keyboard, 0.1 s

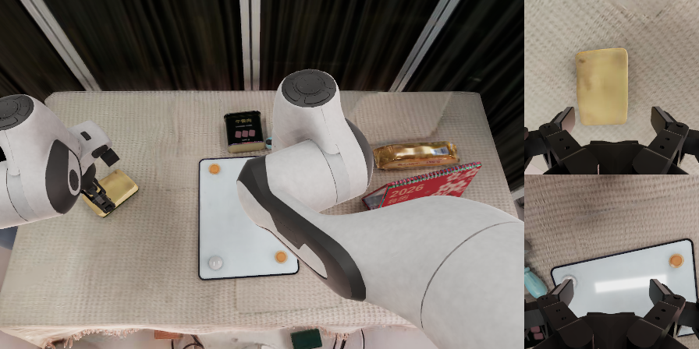R 80 709 282, 3 100 0, -15 0 -99, 85. L -341 769 278, 0 100 0, 70 0 -72, 85. Camera 847, 2 92 39, 100 -3 0

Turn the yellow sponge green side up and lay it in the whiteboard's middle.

R> d8 r3 s4 L> f2
